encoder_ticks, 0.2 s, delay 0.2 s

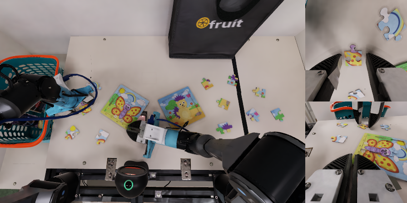R joints 41 113 -24 -37 -62 4, 194 63 21, 20 90 -38, 98 -21 1, 4. L joints -7 94 -53 1 51 -40, 283 262 18, 5 1 -100, 57 -82 2, 52. Camera 143 -26 585, 28 1 -96, 1 -100 -1
2514,3330,1773,1627,1343,2092,4,1969,3122,1442,2061,2628,1591,52

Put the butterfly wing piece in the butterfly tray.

2510,3345,1782,1621,1384,2094,4,1967,3133,1447,2057,2629,1593,52
